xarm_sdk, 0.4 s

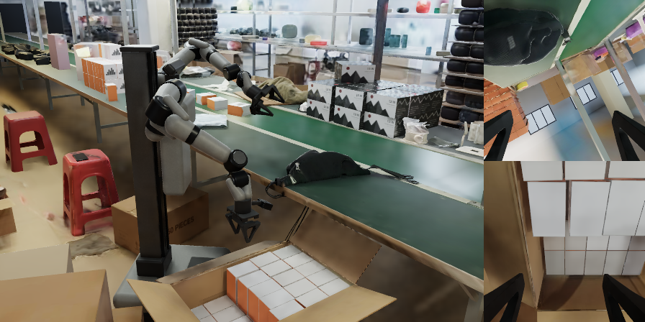R 321 -452 377, -1 -2 -100, 63 -78 1, 68. L 409 45 699, 85 -26 -46, 48 75 45, 88. Camera 455 -1688 1092, -10 93 -34, 99 11 0
right.set_servo_cartesian([321.0, -452.1, 377.0, 179.4, 1.0, 39.0])
right.set_gripper_position(644)
left.set_servo_cartesian([408.6, 44.5, 698.8, 136.0, 49.8, 111.2])
left.set_gripper_position(833)

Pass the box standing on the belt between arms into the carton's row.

finish()
